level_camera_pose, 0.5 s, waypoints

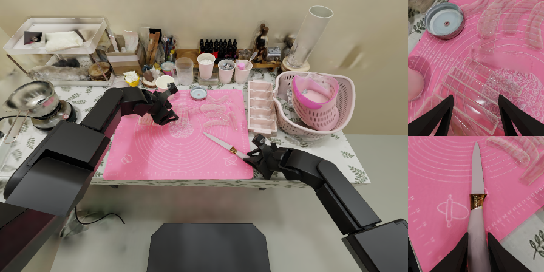R 153 577 248, -60 68 42, 58 1 82, 24. L -119 557 427, 52 79 34, 48 6 -87, 58. Base. Camera 594, 0 87 50, 100 0 0
R538644312440568542558501582024 L470639357552579534548506413058 B500500500

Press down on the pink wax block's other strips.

R537643312441570540557501582000
